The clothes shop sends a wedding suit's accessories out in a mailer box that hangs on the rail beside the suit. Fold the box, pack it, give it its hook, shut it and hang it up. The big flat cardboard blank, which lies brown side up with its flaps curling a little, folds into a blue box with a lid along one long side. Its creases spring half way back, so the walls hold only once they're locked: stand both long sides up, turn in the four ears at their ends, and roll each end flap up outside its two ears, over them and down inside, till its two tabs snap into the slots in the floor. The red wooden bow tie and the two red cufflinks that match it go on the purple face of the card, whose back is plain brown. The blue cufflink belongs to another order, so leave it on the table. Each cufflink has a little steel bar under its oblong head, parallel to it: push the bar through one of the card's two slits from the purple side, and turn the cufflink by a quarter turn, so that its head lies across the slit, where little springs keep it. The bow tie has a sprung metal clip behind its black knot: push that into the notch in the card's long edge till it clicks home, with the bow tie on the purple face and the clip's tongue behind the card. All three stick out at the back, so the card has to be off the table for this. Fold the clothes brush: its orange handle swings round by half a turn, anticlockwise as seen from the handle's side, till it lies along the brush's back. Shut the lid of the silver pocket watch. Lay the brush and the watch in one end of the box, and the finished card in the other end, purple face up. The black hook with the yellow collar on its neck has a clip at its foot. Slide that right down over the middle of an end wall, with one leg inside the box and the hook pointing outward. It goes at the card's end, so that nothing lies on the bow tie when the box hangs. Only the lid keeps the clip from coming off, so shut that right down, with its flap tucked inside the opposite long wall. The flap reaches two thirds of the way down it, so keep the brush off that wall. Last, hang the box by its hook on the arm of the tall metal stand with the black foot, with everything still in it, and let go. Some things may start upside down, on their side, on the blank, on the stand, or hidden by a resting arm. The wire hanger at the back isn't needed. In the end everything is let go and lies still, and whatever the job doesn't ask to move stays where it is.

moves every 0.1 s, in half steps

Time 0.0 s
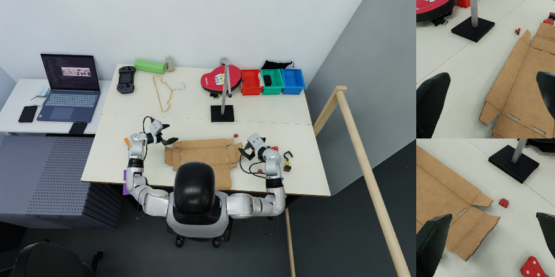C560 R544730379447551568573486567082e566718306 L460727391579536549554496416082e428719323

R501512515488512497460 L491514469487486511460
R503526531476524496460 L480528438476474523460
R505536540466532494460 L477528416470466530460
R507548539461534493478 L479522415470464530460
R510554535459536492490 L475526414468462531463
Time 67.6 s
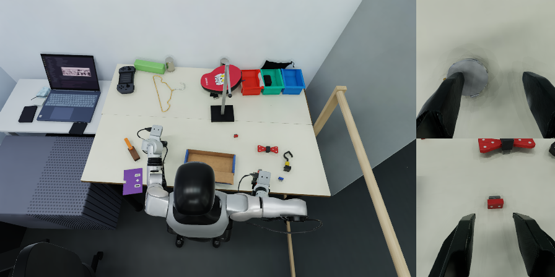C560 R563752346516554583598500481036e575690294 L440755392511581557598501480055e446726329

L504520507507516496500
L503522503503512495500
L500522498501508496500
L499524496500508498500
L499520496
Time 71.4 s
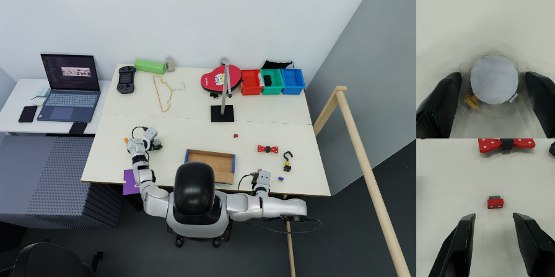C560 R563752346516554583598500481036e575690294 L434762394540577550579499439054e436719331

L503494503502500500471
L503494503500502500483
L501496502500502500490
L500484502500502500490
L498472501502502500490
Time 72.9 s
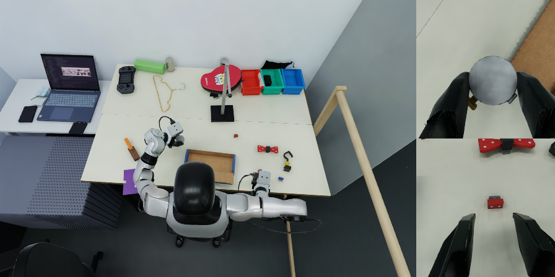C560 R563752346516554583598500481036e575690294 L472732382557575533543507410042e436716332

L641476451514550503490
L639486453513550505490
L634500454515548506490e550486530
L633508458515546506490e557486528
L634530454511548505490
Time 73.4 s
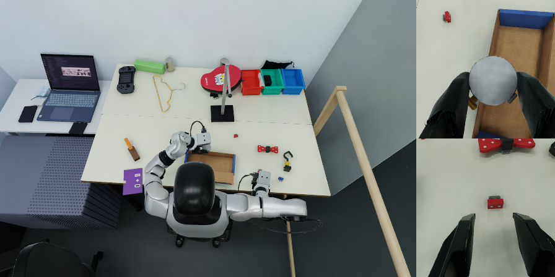C560 R563752346516554583598500481036e575690294 L504731371565575515506515401042e447715339

L636542456512548503490
L578530482510528502490
L529510501508510502490
L501494513508500500490
L501490513506498499490
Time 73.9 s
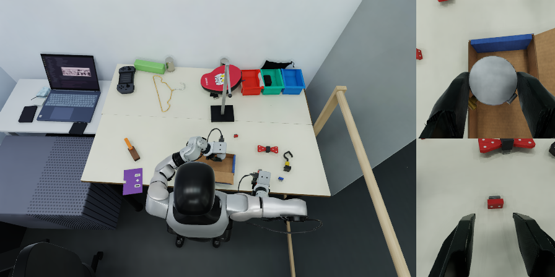C560 R563752346516554583598500481036e575690294 L518737365565576505488517402042e456717339

L501490513506498499490
L499490512506498499490
L500492510
L501492506
L499494504
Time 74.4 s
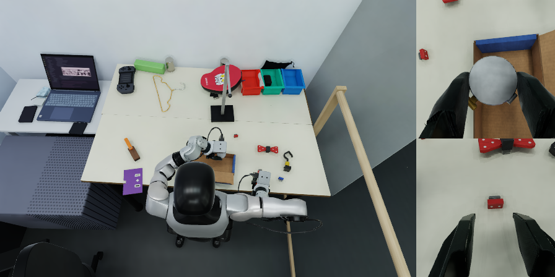C560 R563752346516554583598500481036e575690294 L518736367565575507489519403042e456717339

hold
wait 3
L508528500
L516558502
L514556503
L512556501
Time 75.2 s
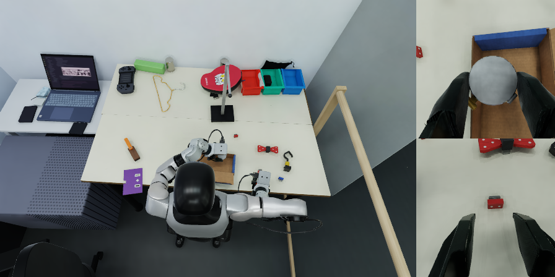C560 R563752346516554583598500481036e575690294 L519743368565575509490520403042e457720337

L510556500
L511550496
L507544497
L505540497
L503540495
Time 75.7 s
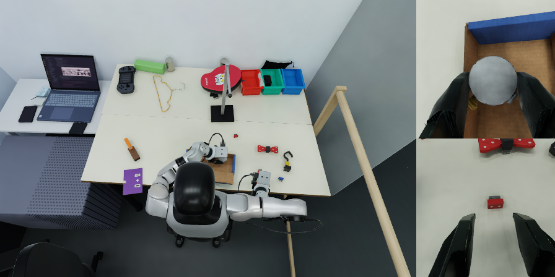C560 R563752346516554583598500481036e575690294 L520752369565576509490520403042e458723335

L505526495
L506522493
L504522493
L504524493
L504524493
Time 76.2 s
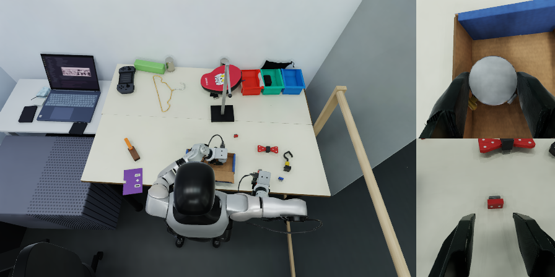C560 R563752346516554583598500481036e575690294 L520756369565576510490521403042e458724334

L504522493
L504522493
L504516491
L504512491
L504508491
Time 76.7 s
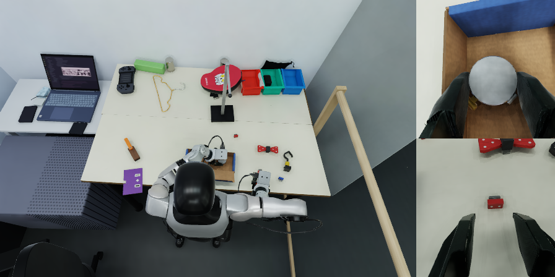C560 R563752346516554583598500481036e575690294 L520759369565576510490521403042e459725333

L504508491
L504506491
L504506491
L504504493
L501502494
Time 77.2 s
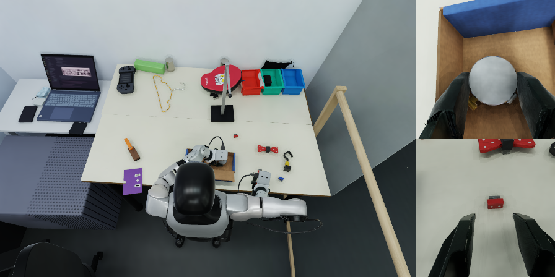C560 R563752346516554583598500481036e575690294 L520759368565576509489520403042e459725333

L501502496
hold
hold
hold
L500500500500500498514
L500500500500500498508
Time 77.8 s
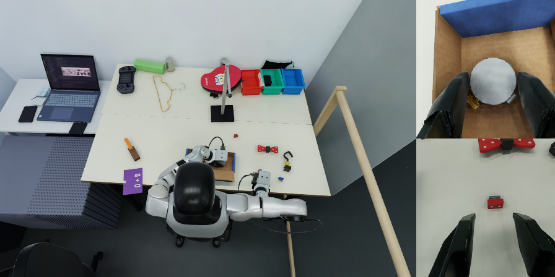C560 R563752346516554583598500481036e575690294 L521760368565576508489520403047e459725333

hold
hold
L494470499
L487442495
L482416496
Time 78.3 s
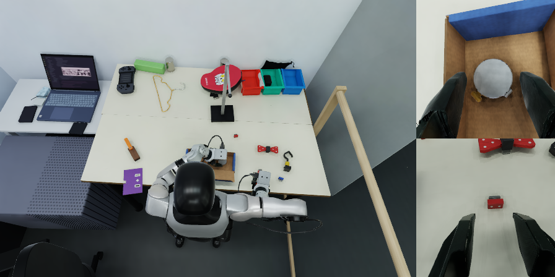C560 R563752346516554583598500481036e575690294 L519754368565575509489521403050e457723334

L480408497500496500500
L476398525505486497500
L470390550508474494500
L457390578513462491500
L448392588513456487500
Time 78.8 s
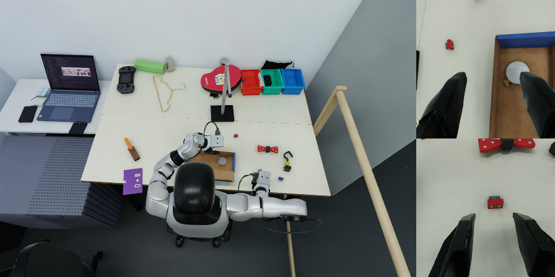C560 R563752346516554583598500481036e575690294 L514731376566572523504527404050e455715340

L435400593513450487500
L424402597515446487500
L408410595513442487500
L397412595513440487500
L385420586511438486500
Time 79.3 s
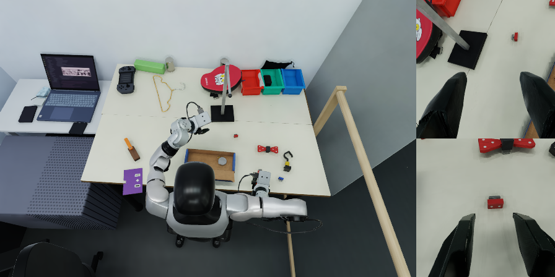C560 R563752346516554583598500481036e575690294 L497710395557561554542535416050e451706344

L377426578510436486500
L365440567508434485500
L357448557506432485500
L348464544502430484500
L342474532500428484500
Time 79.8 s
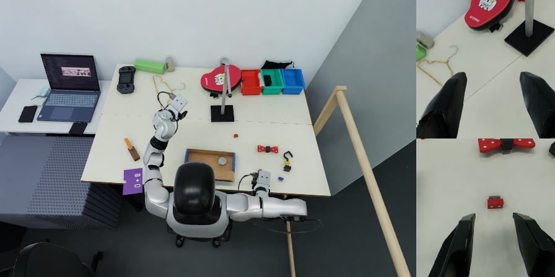C560 R563752346516554583598500481036e575690294 L468700407531554578579531448050e446701344

L341494514496428483500
L337508500494428482500
L342530483492428482500
L348544472488430481500
L360558458486432480500
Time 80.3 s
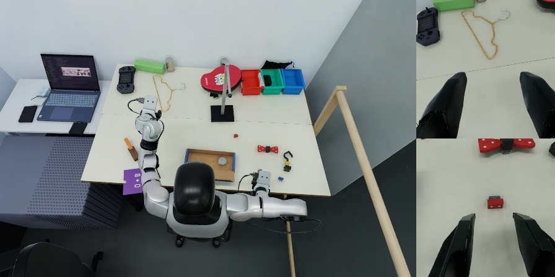C560 R563752346516554583598500481036e575690294 L437706405498557582599515492050e441704342

L362564449486432482500
L376582436481434483500
L390590429481438483500
L405598424479442485500
L418602421479446485500
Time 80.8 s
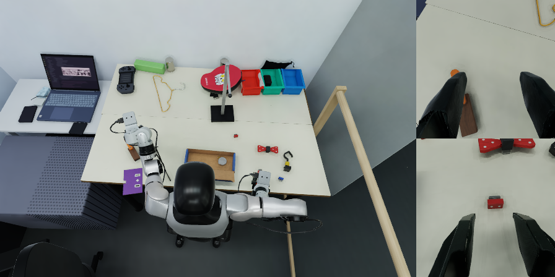C560 R563752346516554583598500481036e575690294 L414726391474571566593501536050e444714339

L436610423479454485500
L446614424479456485500
L467568455487474493500
L486524482496490499500e516506502
L490496498
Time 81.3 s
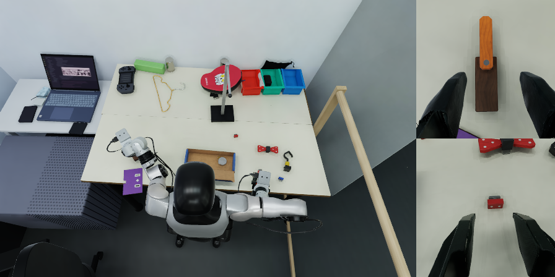C560 R563752346516554583598500481036e575690294 L407744379469580550582497557050e448721335

L492492500498500508500
L495488505498502508500
L499488506499504506500
L499494504499504506500
L500496502
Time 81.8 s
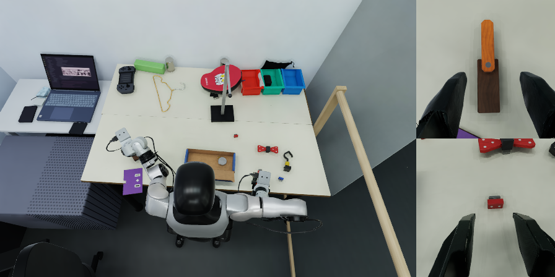C560 R563752346516554583598500481036e575690294 L406743379467580551583499556050e448720336

hold
hold
hold
hold
L490520508500498500482
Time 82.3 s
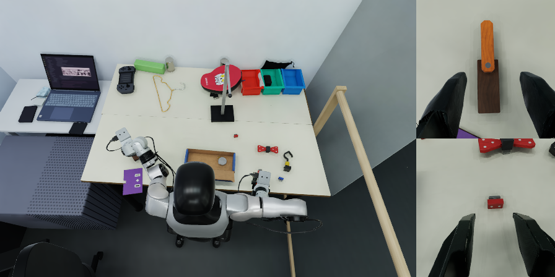C560 R563752346516554583598500481036e575690294 L406743379466580550583500556046e449720336

L484536515500498500482
L488540518501500496490
L488536516
L490530516
L494526517
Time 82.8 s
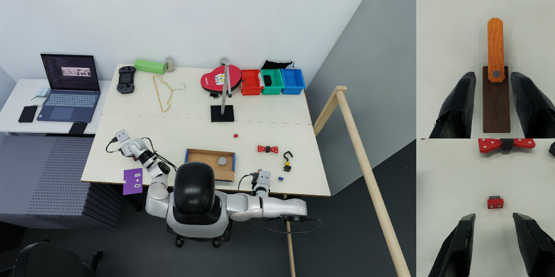C560 R563752346516554583598500481036e575690294 L403751382465580549582501557032e450719337

L496522516
L497514512
L497510512
L495508513
L495510513
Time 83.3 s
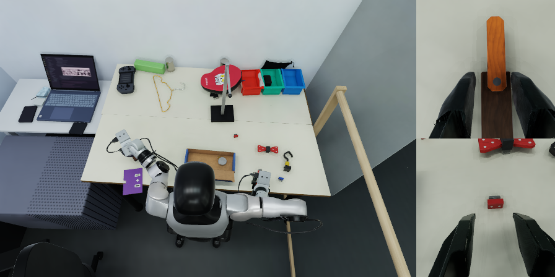C560 R563752346516554583598500481036e575690294 L401754384466580549583501556032e449718337

L497512514
L499510512
L500502510
L501498506
L501498506
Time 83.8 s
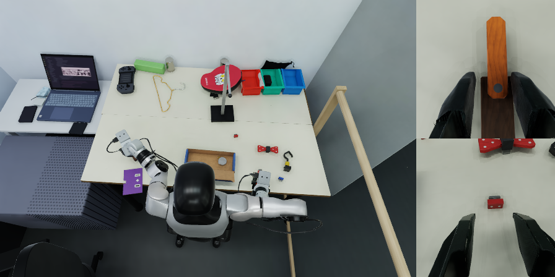C560 R563752346516554583598500481036e575690294 L401756384466580549583501556032e449718338

L501498506
L503498505
L501496502
L500496502
hold
L501496502502500500475
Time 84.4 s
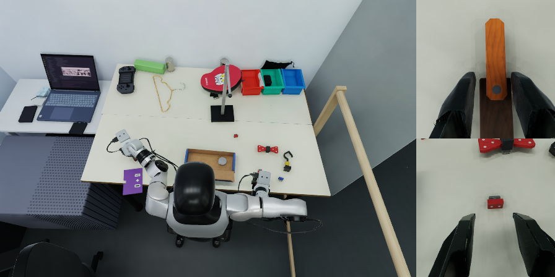C560 R563752346516554583598500481036e575690294 L401756385466580550583500556027e449718338

L501498502500500500475
L501498502500498500487
L502500500500500500490
L500502498500500500490
L500502498500500500490
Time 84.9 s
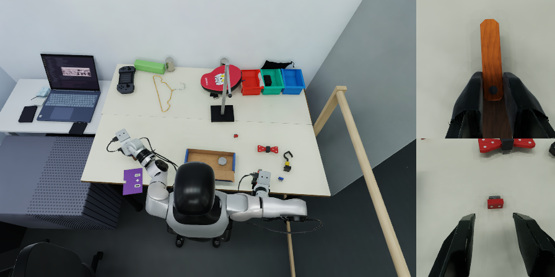C560 R563752346516554583598500481036e575690294 L401755386466580550583500556017e449718338

L508474502500508502490
L514446503501514504490
L531444509503538513490
L544454513508556520490
L559468520510568525490
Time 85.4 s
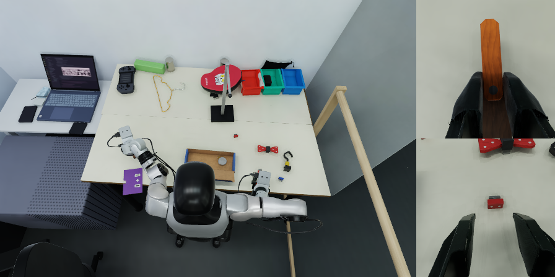C560 R563752346516554583598500481036e575690294 L407747387475576560594503535017e448721335

L567466530514574526490
L569476531515574524490
L567480528515574524490
L568490526515574522490
L568496524513574522490
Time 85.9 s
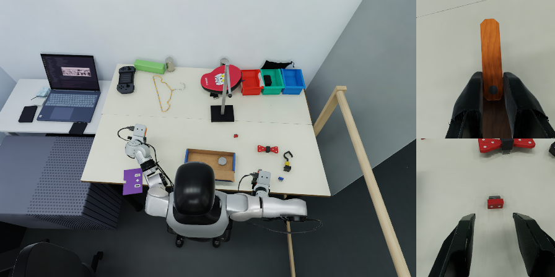C560 R563752346516554583598500481036e575690294 L421744393501567574596520481017e447728328

L564502523513574522490
L564508523513574522490e467502482
L563522519512570519490e469498484
L561528519512566517490
L540536512508542508490
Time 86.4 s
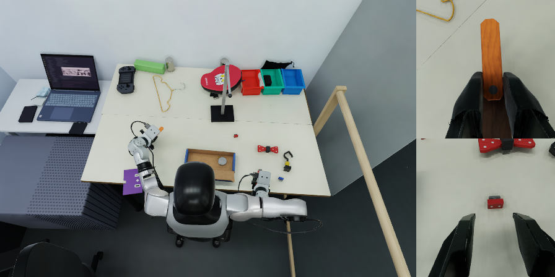C560 R563752346516554583598500481036e575690294 L435748398529564571569537438017e442728325

L516542504503520503490
L509522490508498483490
L510508476510486467490
L510494467510478457490
L504492464505476454490
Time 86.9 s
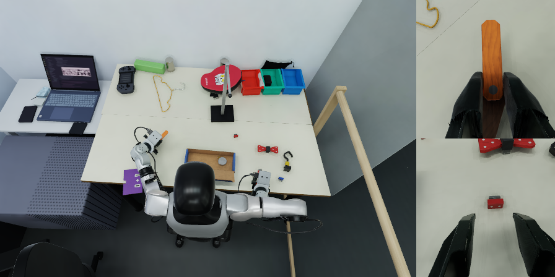C560 R563752346516554583598500481036e575690294 L440752395538556574574529440018e444732321

L499492461498478454490
L495494460495478453490
L490494456488478456490
L484496455483478457490
L482500455479478460490
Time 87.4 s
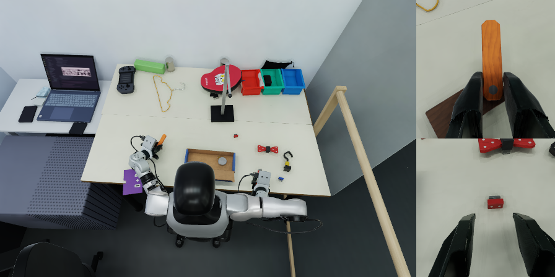C560 R563752346516554583598500481036e575690294 L440751387544549576587499450018e447735316

L478504454476476463490e483504477
L472506454471476468490e470500479
L471506456466478469490
L468506464463478473490
L462508462460478478490
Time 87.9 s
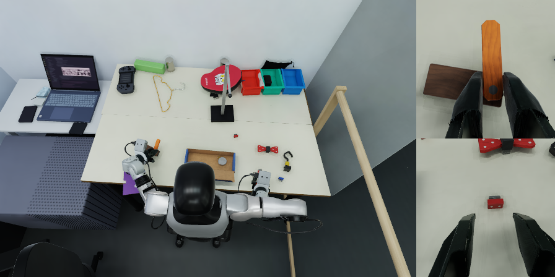C560 R563752346516554583598500481036e575690294 L435751379544556570590472467018e442734314

L456510467456476485490
L454514469456476487490e442466501
L448516475454474493490e439460506
L456516479454476495490
L454516485456474502490
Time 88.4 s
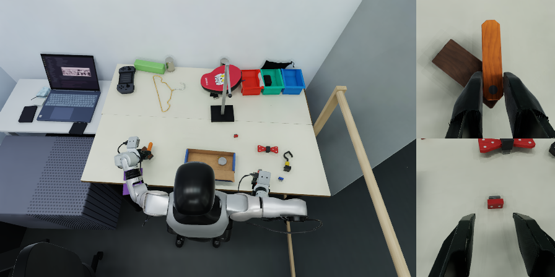C560 R563752346516554583598500481036e575690294 L427751375538574556592462489018e431726318

L446520485455472508490
L456518487470478507490
L469520484483484504490
L481518485491490502490
L481518485493490503490
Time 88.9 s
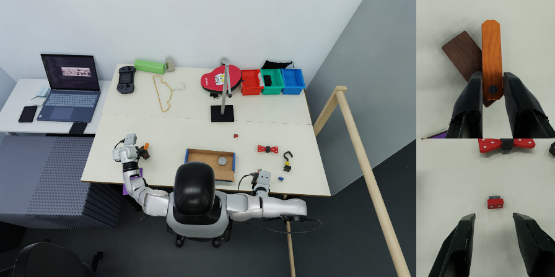C560 R563752346516554583598500481036e575690294 L423751375532582548593463499018e428720322

L481518485493490503490
L483516486493490503490
L483518486493490503490
L483518486493490503490
L482516488493492503490
L483518486493492503490
L476518480494492501490
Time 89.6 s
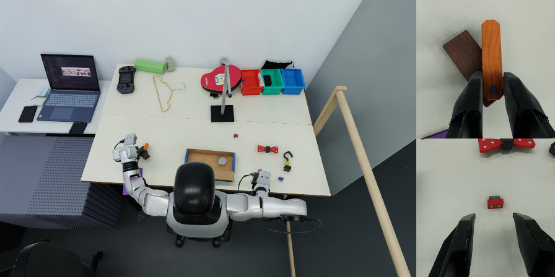C560 R563752346516554583598500481036e575690294 L423751375532582547593464500018e428720322

L467518474496490501490
L462520468494490501490
L462520468494490501490
L462522470496492501490
L459522472496492499490e481494475
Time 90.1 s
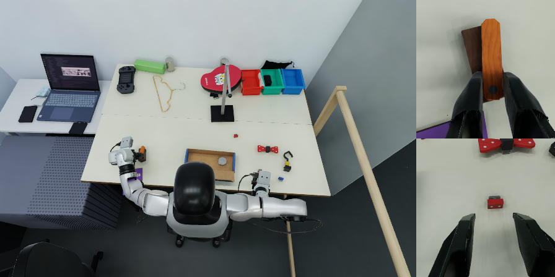C560 R563752346516554583598500481036e575690294 L418753371531583547594465500018e426720319

L460520476496492499490e480490479
L465518481496492499490
L475516486497492497490
L477514486499492498490
L473514485498492500490
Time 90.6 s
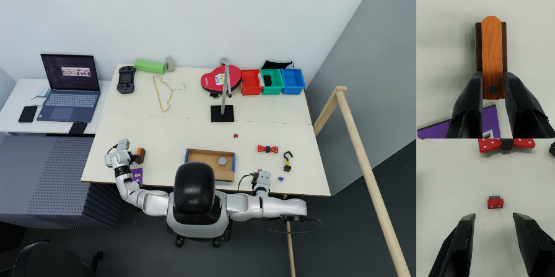C560 R563752346516554583598500481036e575690294 L415754369533582546593463500017e423718317

L468514486498492501490
L464516485495490503490
L462516485495488505490
L466514486495488505490e490492489
L471512485495488505490e490492489
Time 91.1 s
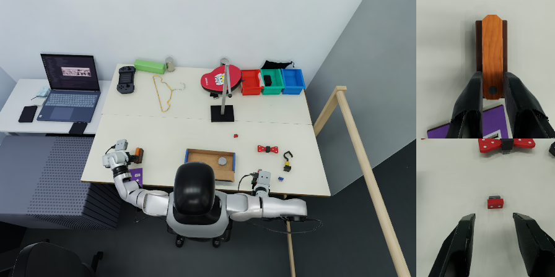C560 R563752346516554583598500481036e575690294 L412755369532582546593464500017e423717317

L477510486495490503490
L485510486496492501490
L485510486496492499490
L483510486498492501490
L485512486496492501490
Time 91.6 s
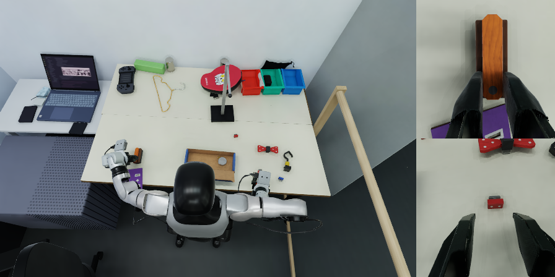C560 R563752346516554583598500481036e575690294 L412755369532583546593464500017e422717317

L484510488496492501490
L483510486496490501490
L483510486496490501490
L490482491498494500490
L497452497500498500490
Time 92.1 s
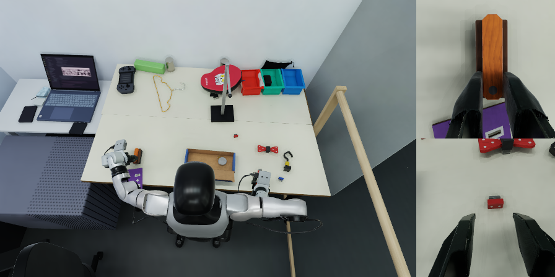C560 R563752346516554583598500481036e575690294 L411754368531584545594465502017e421715317

L527420500504512501490
L559398504509526498490
L589398497509540498490
L613406492509548498490
L628418487509554498490
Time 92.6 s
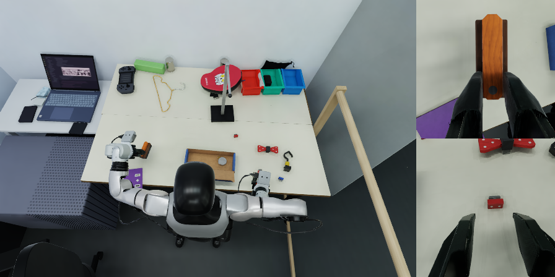C560 R563752346516554583598500481036e575690294 L427735368541583538591467474017e418707317

L633426486509556498490e487434511
L638440483507558497490e493432519
L656450475504564491490
L663464473504568493490
L649480478505564497490
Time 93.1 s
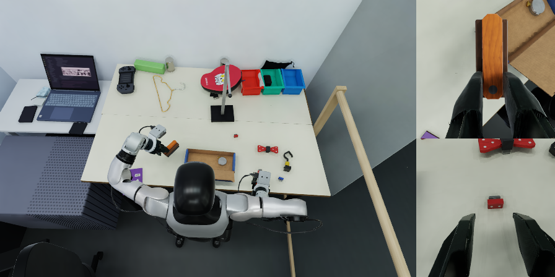C560 R563752346516554583598500481036e575690294 L459724365554582519568471433017e420696326

L644490481507564497490
L644500483505564497490
L640510490509560498490
L639518496509558498490
L636532497509556496490e589490550
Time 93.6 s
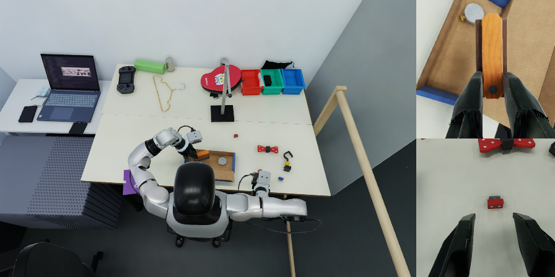C560 R563752346516554583598500481036e575690294 L491728360555583491524474407017e437696341

L631542502509554496490e597490542
L628560499507554496490
L622570504509550496490
L574542516508528494490
L532510522506508493490
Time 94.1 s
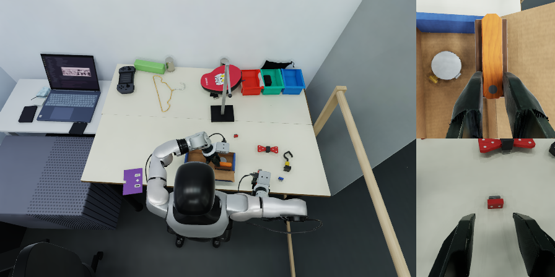C560 R563752346516554583598500481036e575690294 L514742357547584474488477403017e458697347

L509486521504496493490
L514480511502496490490
L514478511502496490490
L514478511502496490490
L510482509502498492490
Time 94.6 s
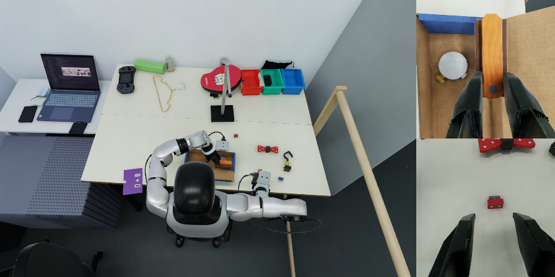C560 R563752346516554583598500481036e575690294 L515741359549584475489478403017e458697347

L507488506
L504494501
hold
hold
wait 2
L500522502502498499490
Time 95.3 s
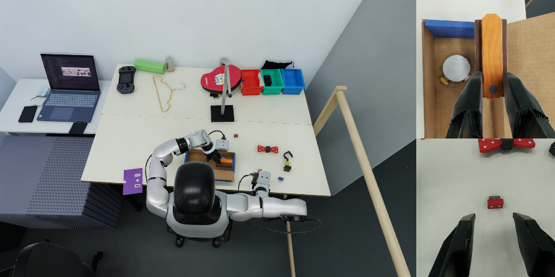C560 R563752346516554583598500481036e575690294 L515740360551583476489479403017e458697347

L499540504502494499490
L499544504504494499490
L500538500
L500534498
L501532496502502499490
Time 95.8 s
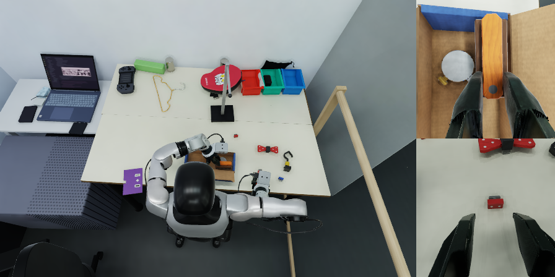C560 R563752346516554583598500481036e575690294 L515748360552583479492481402017e457702346

L500524498
L500522498
L500520498
L499522498
L499522498
